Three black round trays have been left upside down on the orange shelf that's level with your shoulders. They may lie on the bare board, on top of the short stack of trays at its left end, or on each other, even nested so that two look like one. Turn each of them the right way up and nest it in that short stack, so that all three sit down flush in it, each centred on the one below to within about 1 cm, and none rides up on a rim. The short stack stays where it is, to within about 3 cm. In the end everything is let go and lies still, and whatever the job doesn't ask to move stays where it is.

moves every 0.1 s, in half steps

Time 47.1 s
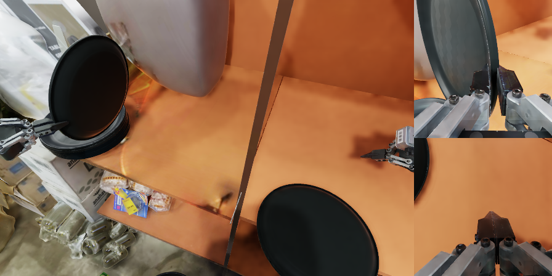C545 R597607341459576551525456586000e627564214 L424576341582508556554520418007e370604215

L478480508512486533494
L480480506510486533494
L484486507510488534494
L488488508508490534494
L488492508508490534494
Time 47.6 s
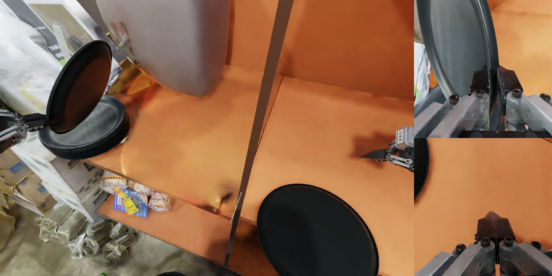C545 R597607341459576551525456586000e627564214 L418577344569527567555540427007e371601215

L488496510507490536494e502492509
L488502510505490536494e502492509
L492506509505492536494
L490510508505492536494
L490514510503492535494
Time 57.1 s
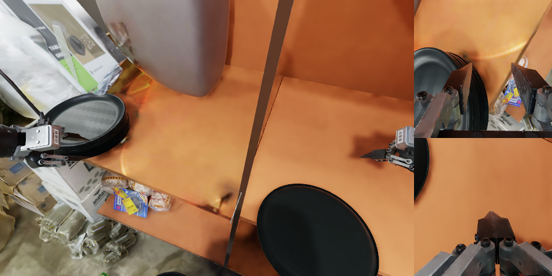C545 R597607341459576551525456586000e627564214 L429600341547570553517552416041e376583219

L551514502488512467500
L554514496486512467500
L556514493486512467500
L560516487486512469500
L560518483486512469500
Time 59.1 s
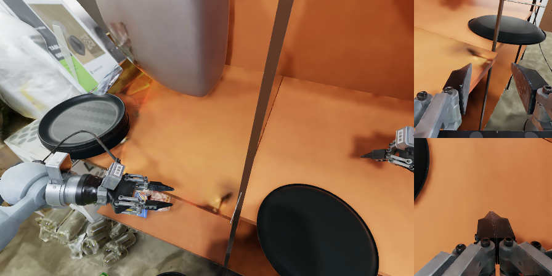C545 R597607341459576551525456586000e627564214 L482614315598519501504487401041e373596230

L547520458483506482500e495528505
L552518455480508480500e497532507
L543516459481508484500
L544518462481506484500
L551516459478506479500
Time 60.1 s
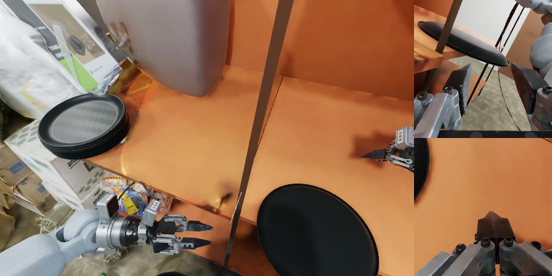C545 R597607341459576551525456586000e627564214 L504621297599486492486455412041e374606238

L543514470474502479500
L549522459468502477500e505544527
L546522462468502477500e507550526
L543516466470500478500
L541516469468500477500
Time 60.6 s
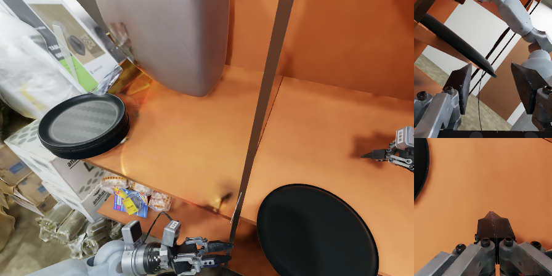C545 R597607341459576551525456586000e627564214 L514625291595468497477439424041e375615244

L536516472466500477500
L535518476467498479500
L533516478467496481500
L533516478465496481500
L519510485480500488500
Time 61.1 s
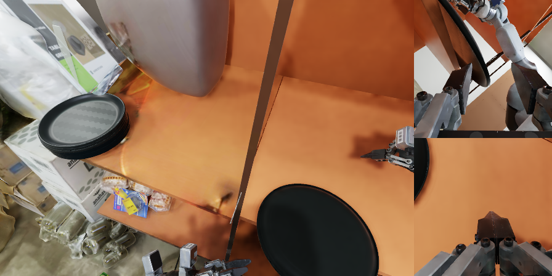C545 R597607341459576551525456586000e627564214 L523629286587452512466425443041e379627252

L517510487484500489500
L518508491480496488500e515550507
L521510486478498488500e517552505
L509502494487498491500
L509504496491500494500
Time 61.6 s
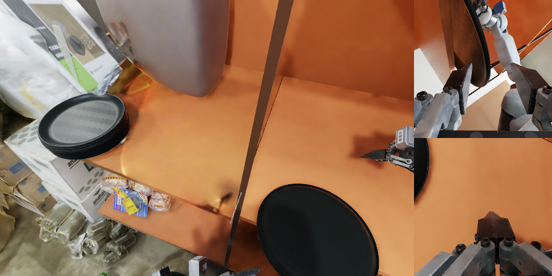C545 R597607341459576551525456586000e627564214 L527631283582446521459421455041e383638254

L509504496489498492500
L511504494489498492500
L511504494487498493500
L509504494487498493500
L507504493491500494500
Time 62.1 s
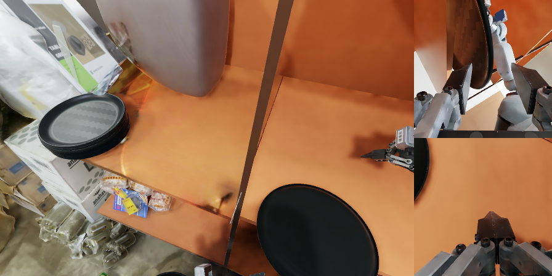C545 R597607341459576551525456586000e627564214 L529632281578444527455419461041e386643256

L505504497
Le501512494
Le500508492
L497502504
L497502504
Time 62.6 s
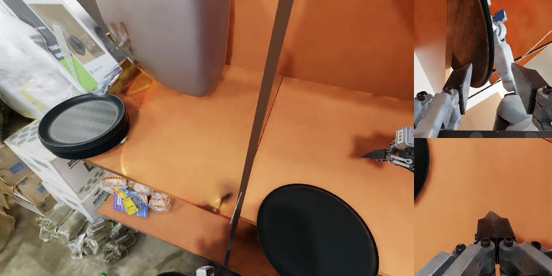C545 R597607341459576551525456586000e627564214 L530632281578443527454419463041e387646256

L497502504
hold
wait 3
L515490505
L528480512
L535470511
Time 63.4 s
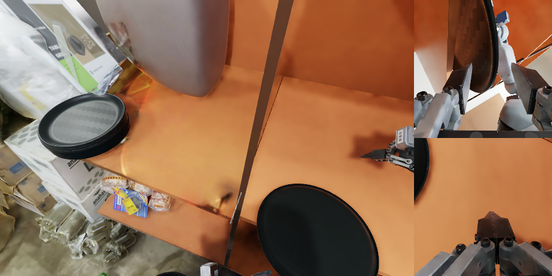C545 R597607341459576551525456586000e627564214 L533631282578444528455419463041e389646257

L535468511
L535468509e525522519
L535470509e526524515
L520480504498500498460
L506490501500500498460
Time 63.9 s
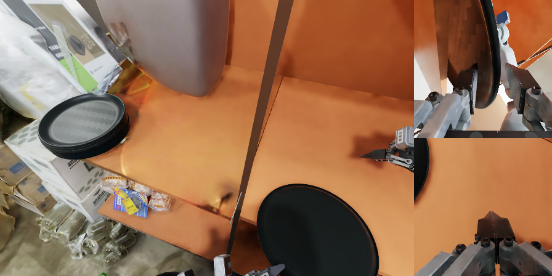C545 R597607341459576551525456586000e627564214 L540625285578444528455419463019e394650262

L500498500500500498471
L500498498500500500491
L502502500500500500493
L502502500500500500493
L502502500500500500493
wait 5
L506482491516500503493
L512460482531500506493
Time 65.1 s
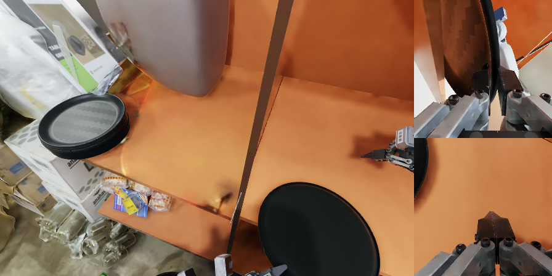C545 R597607341459576551525456586000e627564214 L541622284578442524455422457007e394649264

L512450482537500507493
L507446483540500506494e496470511
L503448484540502506494e491470506
L498450489538500505494
L495454493539500508494
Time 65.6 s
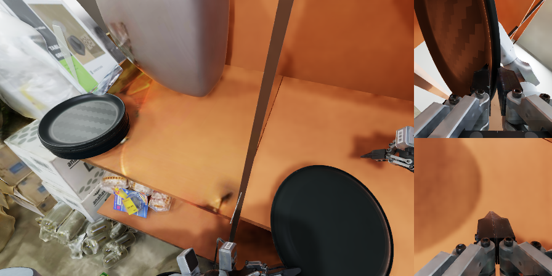C545 R597607341459576551525456586000e627564214 L544612280583444504460437433007e393639268

L493456493539502508494
L487458495540502506494
L483462495540502506494
L476464499542502506494
L471464501542502506494
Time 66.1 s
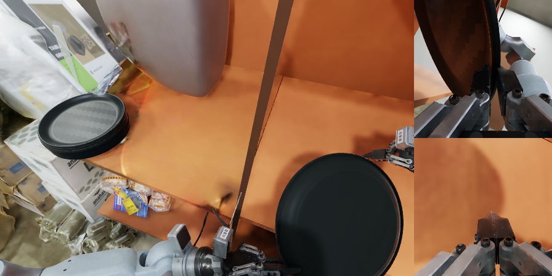C545 R597607341459576551525456586000e627564214 L541604278586451485461458418007e390627268

L461462501540500504494e476466475
L451462499541500500494e474474468
L441462499537498497494
L435464498535498497494
L452474497525498497494
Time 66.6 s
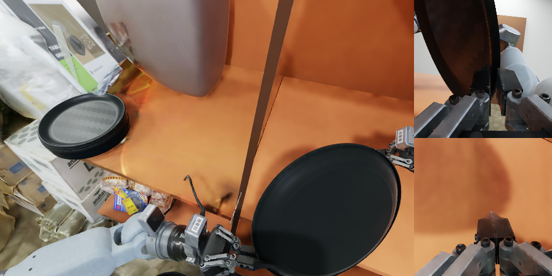C545 R597607341459576551525456586000e627564214 L527596277586460469462489408007e382619259

L454476497519496496494
L439474488522496494494
L431468489526494493494
L459478492515496497494
L459480492511494496494
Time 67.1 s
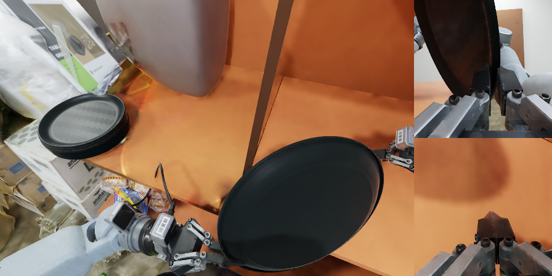C545 R597607341459576551525456586000e627564214 L515591276586462466465505406007e377617249

L442476485516494493494
L432470483518492493494
L458478488511494496494
L458478486511492496494e486506446
L443474481513490494494e484506426
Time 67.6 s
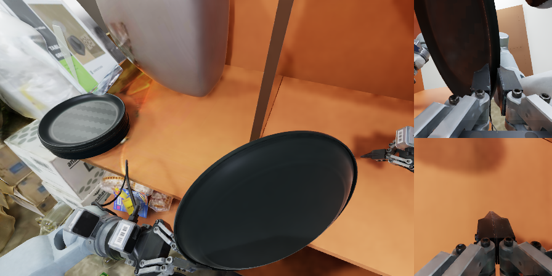C545 R597607341459576551525456586000e627564214 L500586273587462468473517405007e372617233

L432472481514486492494
L456480485509492496494
L458482486509490498494
L444476483511484496494
L432470481513480496494
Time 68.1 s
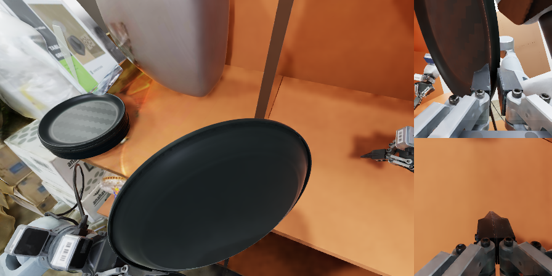C545 R597607341459576551525456586000e627564214 L488581270589461475484526405007e370616216

L458480484511488498494
L460480488510486500494
L446476485512480502494
L441474487512478502494
L442476493513474505494
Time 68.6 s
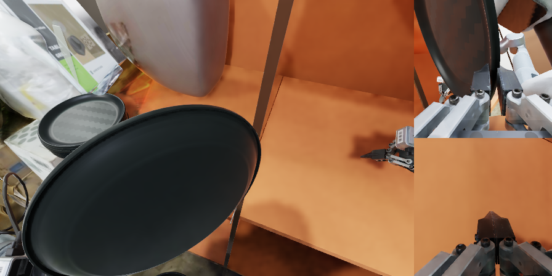C545 R597607341459576551525456586000e627564214 L473576267593464488502535406007e372615194

L435474498513468509494
L458482498509478506494
L463486501509480508494
L454486507510472512494
L442482517513466517494
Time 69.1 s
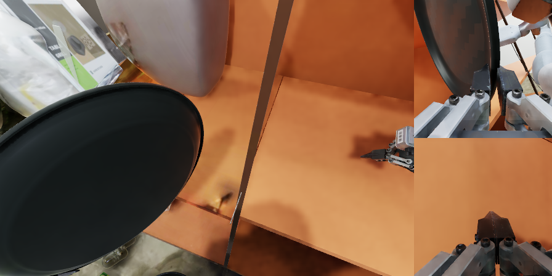C545 R597607341459576551525456586000e627564214 L460573269596473509520543412007e378616177

L447486520511466518494
L452488527511468518494
L453490530508468520494
L456494536506470522494
L456494538508470524494
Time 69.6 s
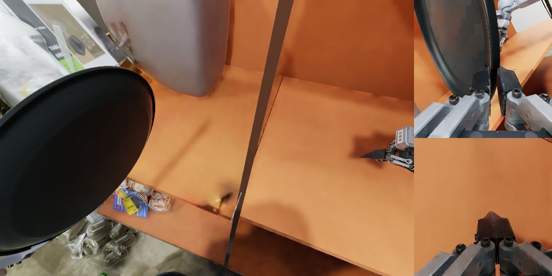C545 R597607341459576551525456586000e627564214 L450573277594489533534552422007e381618170

L459498545507472526494
L460500547505474527494
L461502552503476527494
L463502554505478527494e487488526
L478498530503488515494e493488515
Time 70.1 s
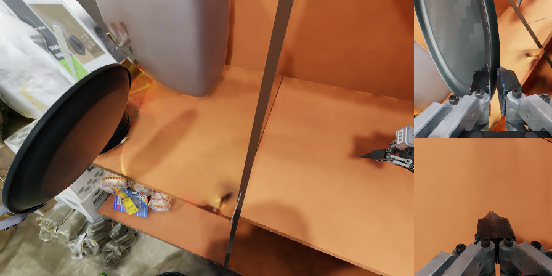C545 R597607341459576551525456586000e627564214 L439575292582511555537564433007e379617176

L479502533501488515494
L470512551501482525494
L479504537501488516494
L479502537501490516494
L470512551501484525494
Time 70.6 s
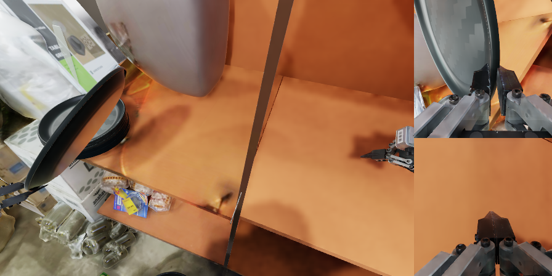C545 R597607341459576551525456586000e627564214 L431579304571526566533570437007e375616183

L480506541500488518494
L480506539500490518494
L472514552500488522494
L477510544500490518494
L475508544500490520494
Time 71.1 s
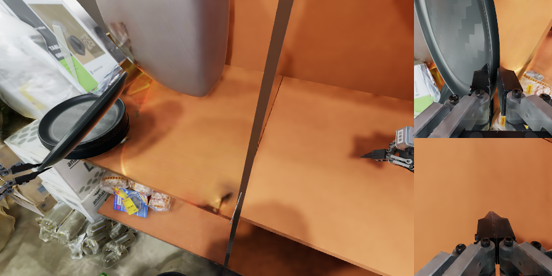C545 R597607341459576551525456586000e627564214 L424584317556539573526575440007e372615196

L470512551499490524494
L477508546500492520494
L475510546500490520494
L470514551500490522494
L475514546498492520494
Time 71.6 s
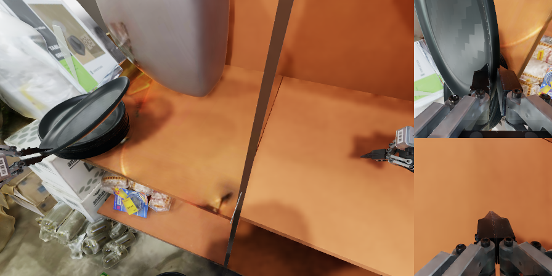C545 R597607341459576551525456586000e627564214 L416589331540550577516579440007e370614209

L473514546498490520494
L468516551499488524494
L473516544498492522494
L474516542498492522494
L466516548497488524494
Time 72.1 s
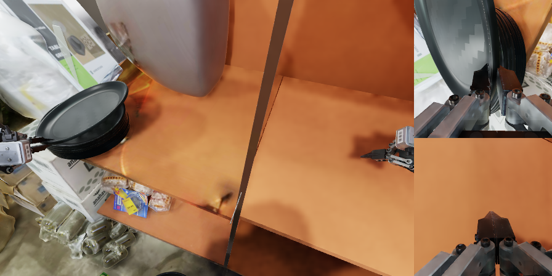C545 R597607341459576551525456586000e627564214 L407595343520558579505580440007e370612220

L476514538498490520494
L479512535499492518494
L473512531498490520494e503476517
L480512529497492518494e504472513
L484504519499494514494
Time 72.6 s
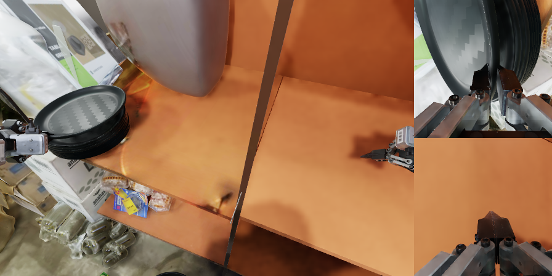C545 R597607341459576551525456586000e627564214 L400600352504562578497578438007e371608227

L487502516500494512494
L488502512500492510494
L492502511500494510494
L494500509498496510494
L497500507498496508494e502476498
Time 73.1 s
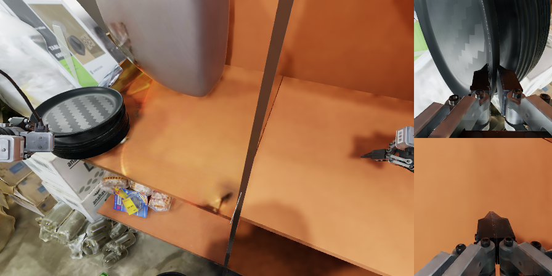C545 R597607341459576551525456586000e627564214 L397602355493563577493577436007e372606230

L492498509501496506494e501474494
L489500506500496508494
L491500504501496506494
L500496502
L502494500
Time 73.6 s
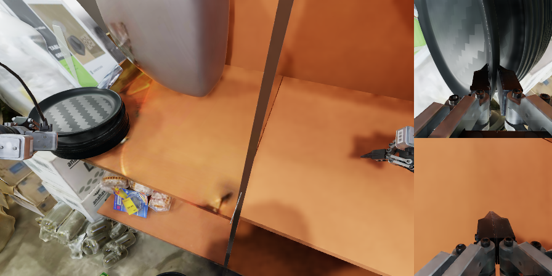C545 R597607341459576551525456586000e627564214 L395603357488563577491576436007e372603230

L502492500
L502492498
L502492498
L500494498
L500494498
L500494498
L500494498
L500494498
L500494500
L500496500
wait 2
L500504500
L500512500
L498518498
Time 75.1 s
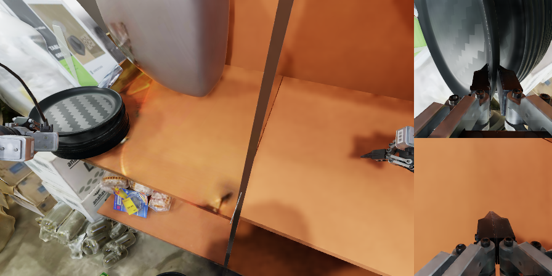C545 R597607341459576551525456586000e627564214 L395603357488562577491577436007e372603229

L498520498500500498494
L500522500
L502522500e498496481
L502522498e498494481
L498518498500500498494
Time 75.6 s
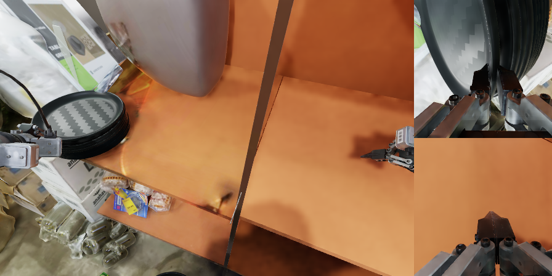C545 R597607341459576551525456586000e627564214 L395608357489562578492577437007e371603226

L500512498500500498514
L500508498500500500512
L500506500500500500509
L498506500
L500506500
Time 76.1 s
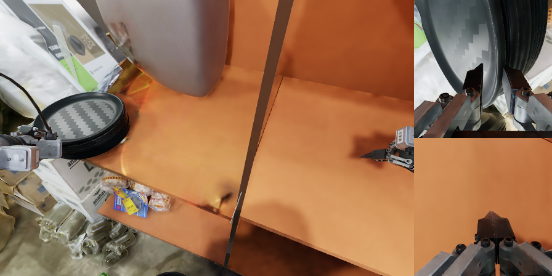C545 R597607341459576551525456586000e627564214 L395608357489562578492578438018e371604225

L500506500
L500506500
L499502494
L498498489
L498494487
L498490489
L501494494483502503500
L502500500469500504500
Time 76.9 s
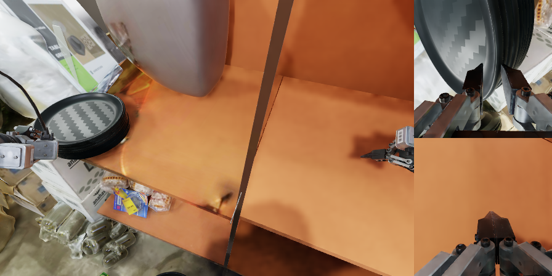C545 R597607341459576551525456586000e627564214 L395608354488568572491572431018e373600227

L502494511464500505500e528424567
L496496509464500505500e536406554
L491492506464498507500
L489496504464496507500
L484488497478496506500
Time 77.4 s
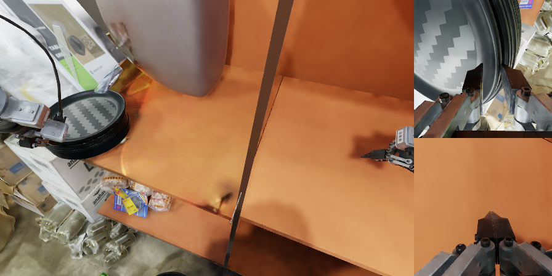C545 R597607341459576551525456586000e627564214 L397608355485587548487546412018e382577239

L478484488495496503500e522450484
L486484479e506472471
L489480471
L492470460514500501500
L491462451531500500500
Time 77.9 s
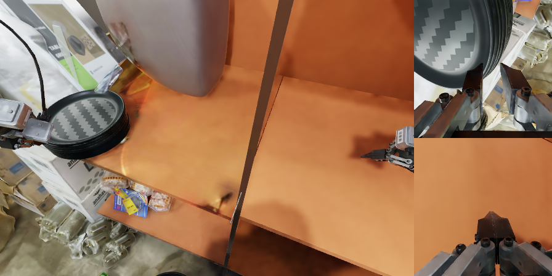C545 R597607341459576551525456586000e627564214 L393603350484585550488549414018e383572232

L495450440539502499522e460544382
L500444435539504499522e467552386
L496432428529502499515
L494422426521502498500
L498444457513502498500
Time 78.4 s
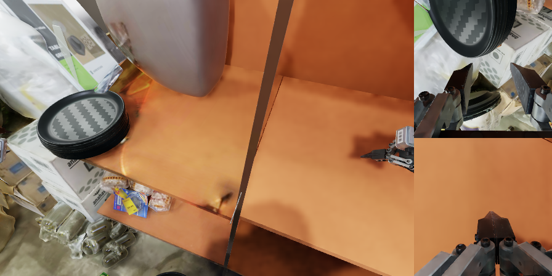C545 R597607341459576551525456586000e627564214 L391585333486566574488573432039e375585208

L501480486
L502504498
L500504498
L500504498
L500504498
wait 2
L511508527498496500461
L522512555498494500461
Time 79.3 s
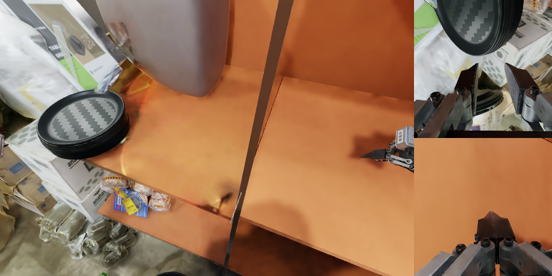C545 R597607341459576551525456586000e627564214 L392584336485565574490574433017e376583209

L528518565498494502473
L524520564498492500493
L526518566498494500500
L526518566496494499500e530446543
L524518566496492499500e534446545
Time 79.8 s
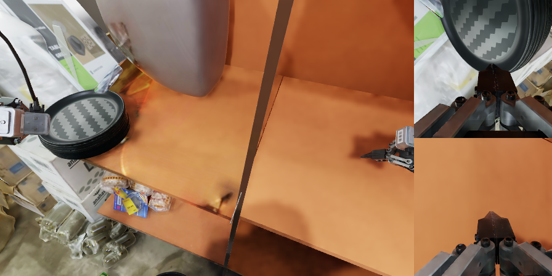C545 R597607341459576551525456586000e627564214 L399587351482566573494573432000e381572219

L520516565498492502500
L522516563498492500500
L524518564498492500500
L528514567498494500500
L526516566498494500500
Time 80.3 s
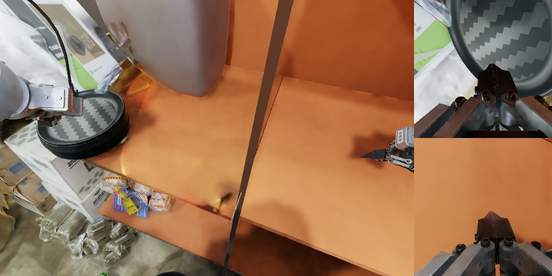C545 R597607341459576551525456586000e627564214 L406591369476567570498572431000e390563235

L525514568500492498500
L525516568498492498500
L526514566498492500500
L526514566500492500500
L528514567498494500500
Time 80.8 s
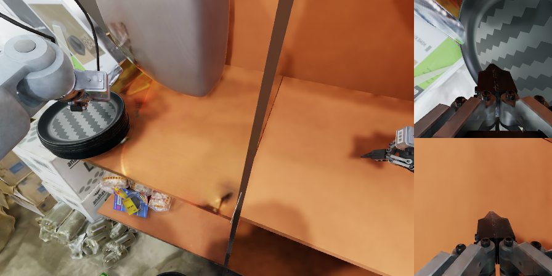C545 R597607341459576551525456586000e627564214 L412594386471567568503572430000e401560252

L526516566498494500500e555490564
L526514566500492498500
L522514565500492500500
L524516566498492500500
L533520561
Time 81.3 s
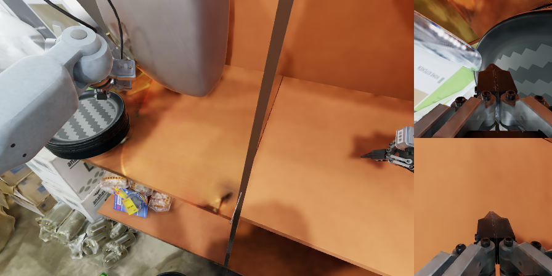C545 R597607341459576551525456586000e627564214 L419597401468568566507571430000e413560266

L538522554
L536522546
L528516534
L517522520
L508528510
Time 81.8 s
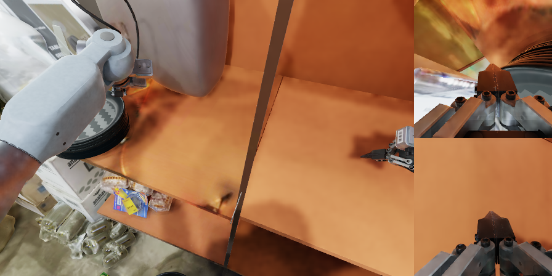C545 R597607341459576551525456586000e627564214 L426603411467568566508571430000e422564276

L509532506
L507528503
L506520503
L500512498
L496506491
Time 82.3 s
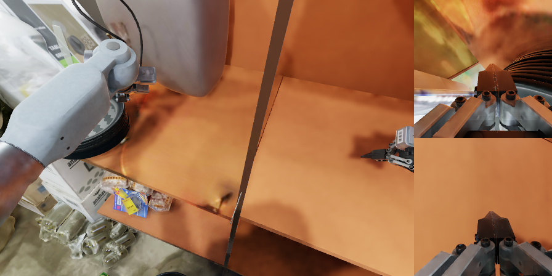C545 R597607341459576551525456586000e627564214 L426608411467568565508571430000e421565276

L496504491
L495500493
L494502491
L493500493
L497500495e505490495
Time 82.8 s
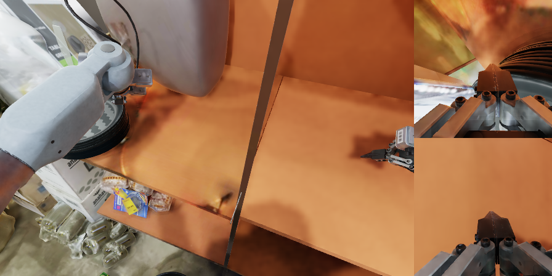C545 R597607341459576551525456586000e627564214 L425608409468568565509571430000e419565274

Le509492498
hold
L504502501
L504502501
L504502501
hold
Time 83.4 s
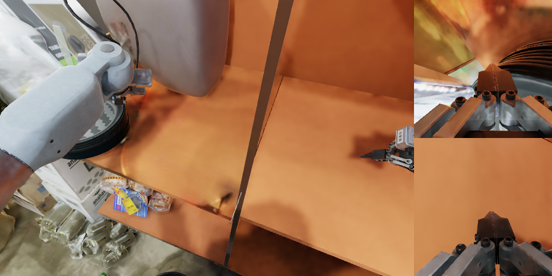C545 R597607341459576551525456586000e627564214 L425608409467568565508571430000e419563273

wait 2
L502470500500498500540
L506438501500498500540
L492432478502498500540
L475448452502498498532
L467464439500500498520
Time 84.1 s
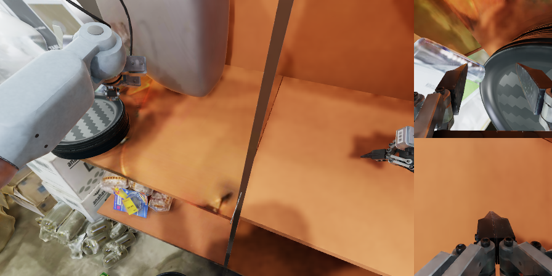C545 R597607341459576551525456586000e627564214 L423597403467569565509571430054e419559269

L481478460500500500510
L483480460
L478480445500504500500
L468470435
L482482458e479482453
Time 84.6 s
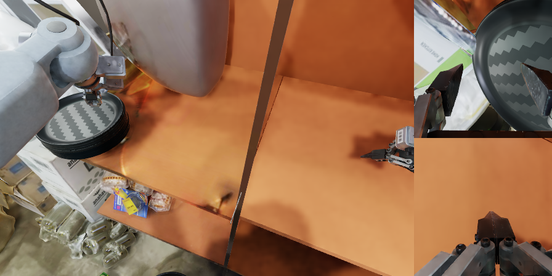C545 R597607341459576551525456586000e627564214 L417591390468568566509571430060e409555256

L486488458502504502500e479484451
L476488444502508502500
L468482433502508500500
L482488456
L486494457502506500500
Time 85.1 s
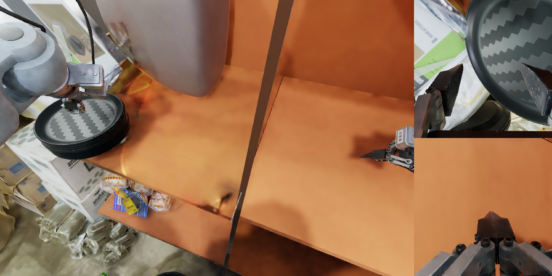C545 R597607341459576551525456586000e627564214 L413589378471567568504572431060e402554243

L477496442502510500500
L466490432504510501500
L484494456502506500500e478504447
L486496455502508500500e478508447
L477496442502510500500
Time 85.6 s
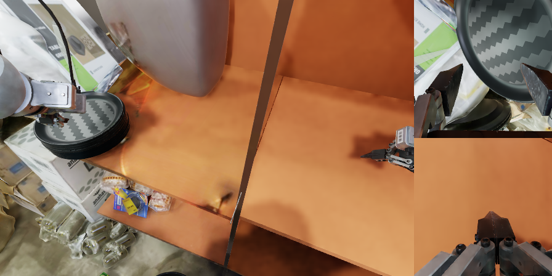C545 R597607341459576551525456586000e627564214 L407587365476566572498573432060e393557229

L466492432504510499500
L482496456502508500500
L484496456502508500500
L479496443502510500500
L471492437504508499500
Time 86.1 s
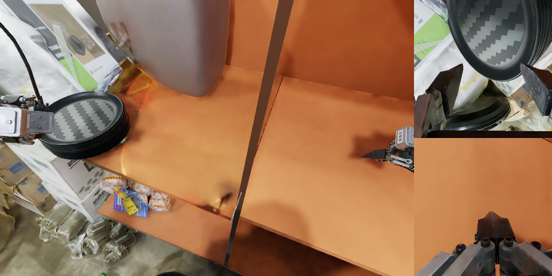C545 R597607341459576551525456586000e627564214 L401587352481564574493574434060e385565215

L484494458504506501500
L487496465502506500500
L487498465502506500500
L484496468502506498500
L491496474
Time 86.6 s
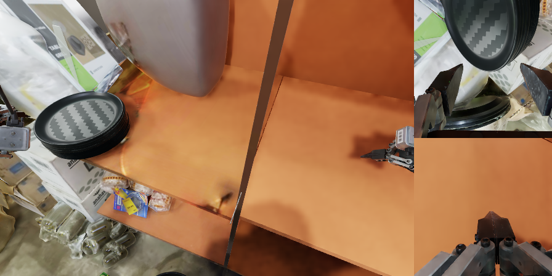C545 R597607341459576551525456586000e627564214 L397586342486563576488576436060e380574206

L490496478502502500500
L493496482
L493500484500504500500
L492498486
L492498486
